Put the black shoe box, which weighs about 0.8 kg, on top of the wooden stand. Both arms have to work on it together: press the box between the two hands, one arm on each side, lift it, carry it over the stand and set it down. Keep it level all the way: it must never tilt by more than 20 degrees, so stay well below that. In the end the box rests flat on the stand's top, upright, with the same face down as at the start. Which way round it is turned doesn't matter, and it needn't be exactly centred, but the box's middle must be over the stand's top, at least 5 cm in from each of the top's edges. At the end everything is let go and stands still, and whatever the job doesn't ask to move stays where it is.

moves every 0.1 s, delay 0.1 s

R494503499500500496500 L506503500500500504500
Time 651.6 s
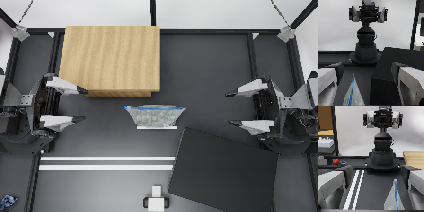C573 R539624289401485493494498600058 L454620289600497500500498400058

R488506498499499491500 L512506499500500508500
R481509493498498486500 L520507498500500513500
R477509489497496483500 L525505498500501515500
R478512481495495481500 L527504497501501515500
R481512477494494481500 L526503497501501514500
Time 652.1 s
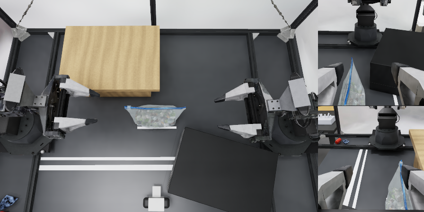C573 R533630287401505490490500600058 L462626289599515500500498400058

R487513472493494481500 L524502496501501512500
R491512470492494482500 L523501496501502511500
R496512467493494482500 L523500495501502510500
R499512465494494482500 L523500494501502510500
R504512464495495482500 L522499494501502509500
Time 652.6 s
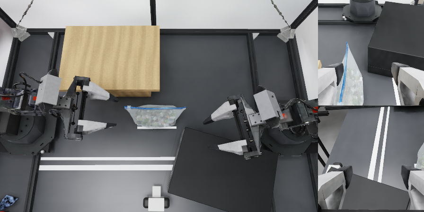C573 R529640274409535479483514598058 L473631287593537498498499400058

R508512464495496482500 L521498493501502508500
R506504475496497489500 L515495495501501504500
R508503477497498490500 L515495495501502503500
R512506474497499487500 L517496494502503504500
R512504475498498489500 L514495495501502503500
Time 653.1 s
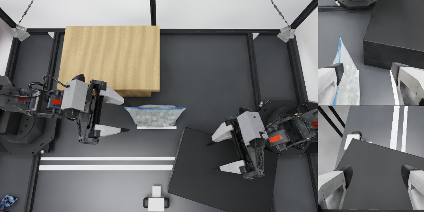C573 R533648260423558473485525596058 L482635284587550495495500400058

R515503474498499489500 L514496494501502503500
R518504475498501488500 L516497492501502504500
R518503475499500489500 L516496492501502504500
R521504476501500489500 L516496492501503503500
R525505477501502488500 L517497491501503503500
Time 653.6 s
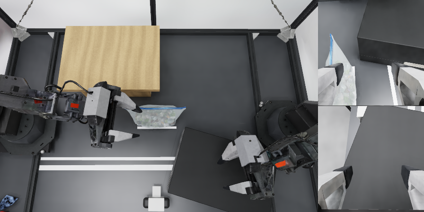C573 R541653250436571472489528595058 L488638281582557494492500400058

R527505476502502489500 L517497492501503504500
R529504479503503490500 L517498490501503504500
R531504482504504491500 L517499489501503503500
R533503482505505491500 L517501488501504503500
R521499488503503495500 L512496492
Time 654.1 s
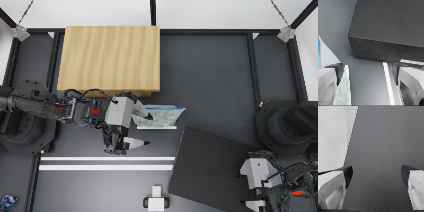C573 R555659241449584480500524597058 L495644277575565491488501401058

R522499491504504497500 L512497492500502502500
R527500493505507498500 L514498490500503502500
R536502490507506497500 L516502487501504503500
R524499493505503498500 L512497490501503501500
R523499497505505501500 L511499490501503502500
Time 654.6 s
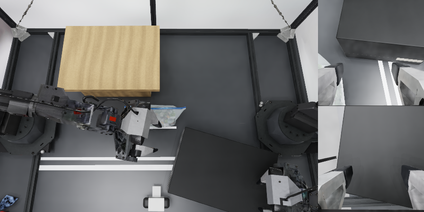C573 R570662237456589492508513599058 L501650272568572488483500401058

R527500500506508504500 L512504488501504503500
R536501499508507504500 L513507486501504504500
R525499500506504504500 L510500490501503501500
R519499502504504506500 L508500490501503501500
R517499504503506508500 L508502490501504501500
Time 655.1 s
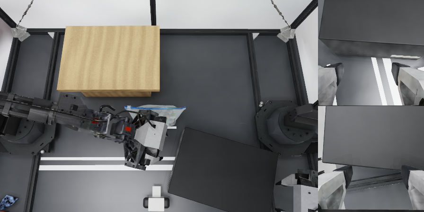C573 R582665237452588505518504598058 L505658267561578487479500402058

R519500504504504508500 L507503491501504502500
R514500505504503506500 L506499492
R509501507503503506500 L505496493500502500500
R507501507502503506500 L504494494
R506500506501502505500 L504494495500501499500
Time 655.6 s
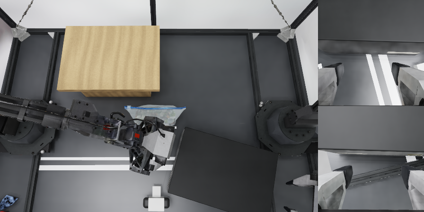C573 R589666238445583511523501597058 L506665264556582486475500403058

R505500505501501505500 L504494495500501499500
R503499505501502505500 L504492496500502499500
R503500505501501505500 L503491496
R503500505500501504500 L504491497500501499500
R502499505500501504500 L503490497
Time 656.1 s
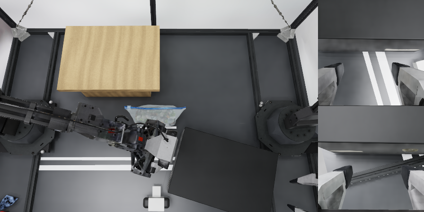C573 R592667239442580513523501597058 L506669263552584485474500404058

R499498504500501503500 L503488498
R497497503 L504485498499501496500
R497497503 L504485499499500496500
R497497503 L504484499499500496500
R497497503 L503485500500500497500
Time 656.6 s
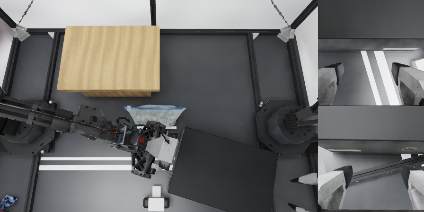C573 R593668239440579513523501597058 L506670262552584485473499404058

R498497502 L503485499500500497500
R499498501 L502487500
L501489500
L501493500
L500496500
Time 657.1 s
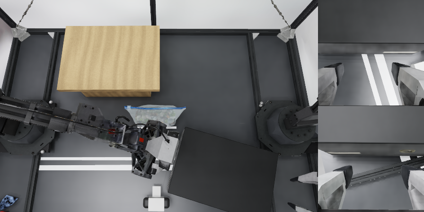C573 R592667240440579513524502597058 L507667262554583485473500404058

hold
hold
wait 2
R498513500500501498500 L501513500500500501500
R496526501499501496500 L502527500501500503500
R492537502499501495500 L505541499501501505500
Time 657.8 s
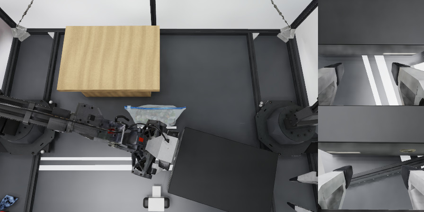C573 R592670240441580513524502597058 L508667262555582485473500404058

R489541504499502495500 L506551499502501508500
R490535504499502495500 L506545499502500507500
R490525504500502496500 L508533498502500505500
R488517505500501497500 L510524497501500503500
R487508505 L512515496
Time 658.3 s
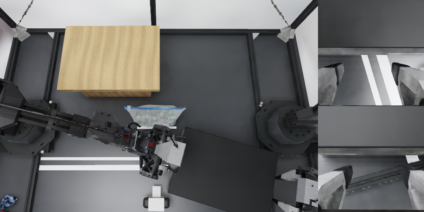C573 R588683241446583512525503597058 L510680261549586486473500404058

R486501505 L512508497
R484494505501500502500 L515495499500499499500
R482490505501501503500 L518486503499498496500
R481487505501500504500 L520478504498497494500
R478484504502500505500 L523472504497497491500
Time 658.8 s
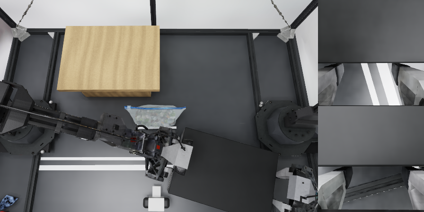C573 R585683242447584512525503597058 L514680260547587487473500404058

R478474502501501506500 L522463504498498491500
R477464500500501506500 L521455505498498490500
R475449501499502507500 L519439507499498490500
R475440502498503507500 L518426509499498489500
R473432507499503507500 L515415511499499489500
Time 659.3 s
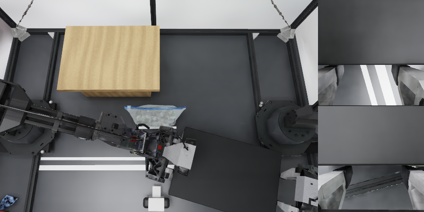C573 R585670241447584510525504597058 L514672260545588487473499404058

R471429512501503507500 L510412513498498489500
R471449512501504507500 L512431513498497489500
R468449516501504508500 L508433516498497489500
R465442520502504508500 L503430519499498491500
R459433528501505508500 L495424525498498491500
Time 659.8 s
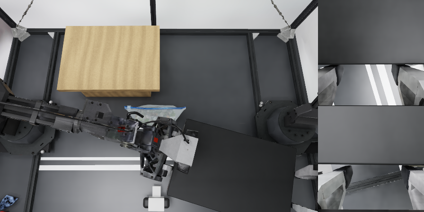C573 R583652243447584509524505597058 L511652262546588487473500404058

R454433534501505508500 L490426529498498492500
R453445536502505508500 L487441531498497493500
R453455537502505508500 L487455529499497493500
R456463534502504509500 L490466526499497493500
R454469536502503509500 L487478527498497495500
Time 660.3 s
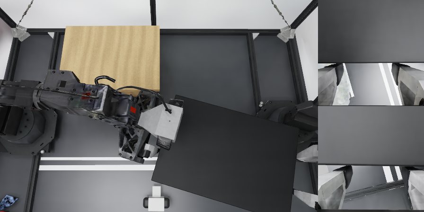C573 R573633253447584509523504597058 L502631272547587487473500404058

R452472538502503509500 L485488527498497497500
R456476533502503509500 L489494523498498497500
R456479533502502509500 L488498522498498497500
R454481534502500509500 L486501523497497497500
R460483529502501509500 L492501518498497497500
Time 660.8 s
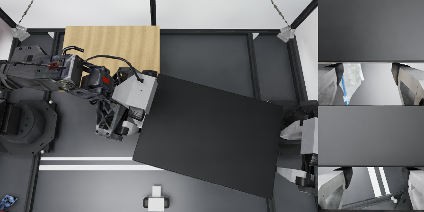C573 R562628266447585510523503597058 L490625284549587488475501403058

R459483530502500509500 L492502518498498498500
R456485531502498509500 L489504520497497498500
R460484527502499509500 L494504516497498498500
R459485528502499509500 L493505517497498498500
R455486527502498508500 L490505518496498498500
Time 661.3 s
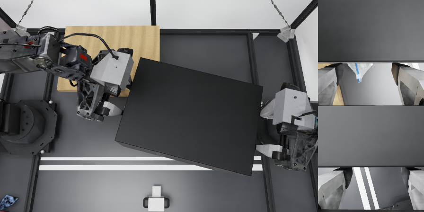C573 R553627277447584509522503598058 L481625293549587490476502403058

R457486526503498508500 L492504515496497498500
R456485527503497509500 L491504516496497498500
R454484527502496509500 L489505517495497498500
R455484527502496509500 L491505517495498498500
R454483528501496509500 L491505518495498497500
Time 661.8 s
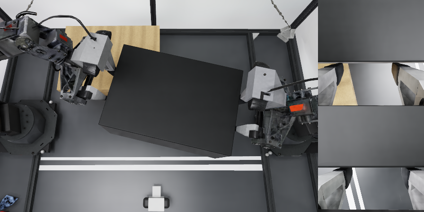C573 R542628289448585509520502598058 L470625303549587491478502402058

R452482527501495510500 L489505518495497497500
R450482529501495510500 L487504519495497497500
R449481528501495510500 L487503520494498497500
R449480527501495511500 L488503519494498497500
R448480526501495511500 L488503520493498497500
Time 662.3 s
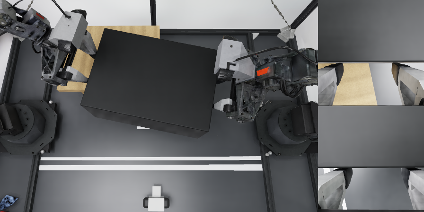C573 R531628301448585508518501598058 L458625314549587493481503402058

R448479525501495511500 L488504520493499497500
R447478524500494511500 L489504520492499496500
R448477522500493512500 L490503519492499495500
R448477520501493512500 L492501519492499495500
R447476519501493512500 L493501520492500494500
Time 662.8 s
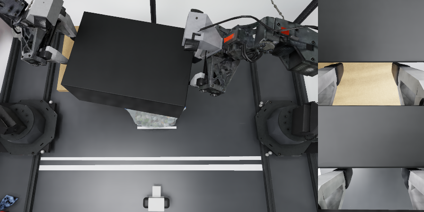C573 R518629316449585507515501599058 L445626327548588495483503401058

R448475516501494513500 L494501519492500494500
R448476514501493513500 L496502520492501493500
R447478512500493513500 L497503522493502493500
R453478506501493512500 L504501517493502492500
R454481502501493512500 L506504515493502491500
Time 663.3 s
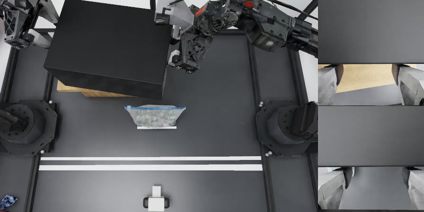C573 R505629329447585506513501599058 L431628339546589495485502401058

R453484500500493512500 L506508515493503490500
R456488497500493512500 L509512513493502490500
R459491492500494512500 L514515508493503490500
R467492487500494511500 L518516501493502491500
R473492486501495511500 L520515498493502492500
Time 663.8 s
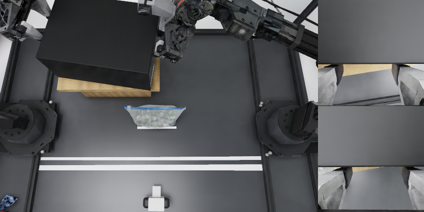C573 R496634338448585506513501599058 L423633347546588495486502401058

R481492489500496509500 L518513497493501494500
R486493491500497508500 L515512497493501495500
R489492494500498507500 L512510497494501495500
R493489494500499507500 L509508497494501496500
R497486495500499507500 L506507498494500496500
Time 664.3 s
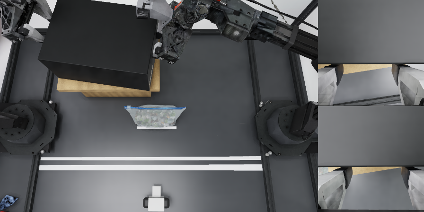C573 R496638339447585506513501599058 L422637348546588494486501401058

R499484495501499507500 L503507499494500496500
R502484496500500506500 L500507500495500497500
R504484497501500505500 L498508499495500498500
R506486498500500504500 L496509500495500499500
R507487500501500504500 L494509501495500499500
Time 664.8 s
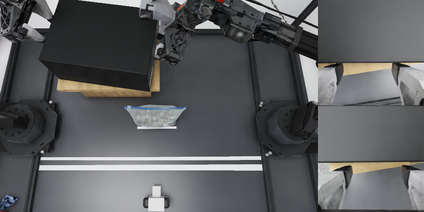C573 R497638338446584506513501599058 L422637348548587493486501401058

R505486500501500504500 L495509500495499499500
R502485501501500504500 L497509500495499499500
R501486502501500504500 L499509500495500499500
R500486502501500505500 L500509500495500499500
R500486502501500505500 L500509500495500499500
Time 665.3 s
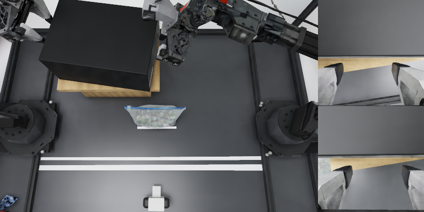C573 R498638338446584506513501599058 L420637348548587493486500401058

R500486502500500505500 L500509500495500500500
R500490501500500503500 L500508500496500500500
R499494500 L500505500
R499495500 L500503500
R499496500
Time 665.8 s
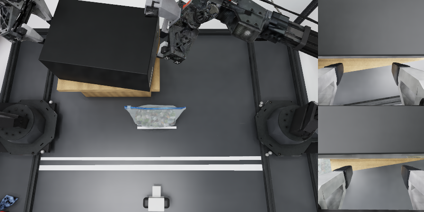C573 R499636338444583506513502599058 L420638348549587490486497401058

R499497500
R499497500
R499498500
hold
hold
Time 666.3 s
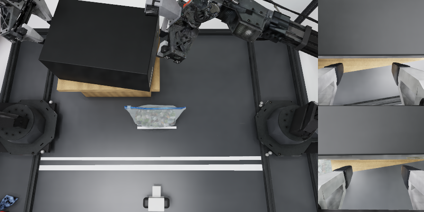C573 R498635338443582506513501599058 L420639348549587490486496401058

hold
R508495499500500498500 L492493501501500500500
R516489498499500497500 L484485503503500500500
R519479498499500497500 L480468505504499500500
R519473500500500497500 L480453506505499500500
R513475500 L486452504504500500500
R509479501 L491457503503500500500
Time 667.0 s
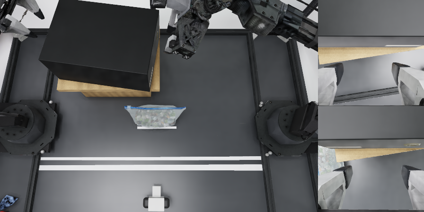C573 R504627337446584505512502599058 L414629349549587491486498401058

R505489501 L496473502
R503496502 L498486502
R502501502 L499494502
R501502502 L500496502
R501502502 L500496502
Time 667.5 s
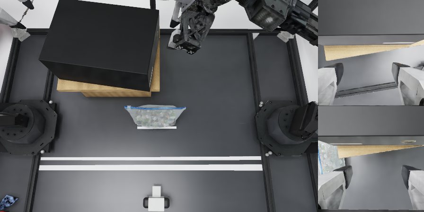C573 R505623337446584505512501599058 L412621349549587492485499401058

R501502501 L500496502
L500497502
hold
hold
hold
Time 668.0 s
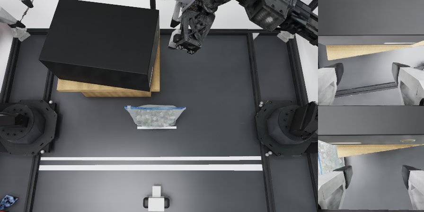C573 R506623337447584506512501599058 L413621350549587493485500401058

hold
hold
hold
hold
hold
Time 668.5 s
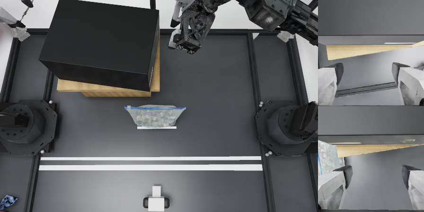C573 R506623337447584506512501599058 L413621350549587493486500401058

hold
hold
hold
hold
hold
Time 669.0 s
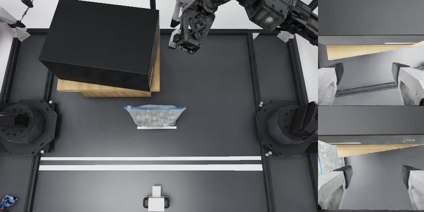C573 R506623337447584506512501599058 L413621350549587493486500401058

done
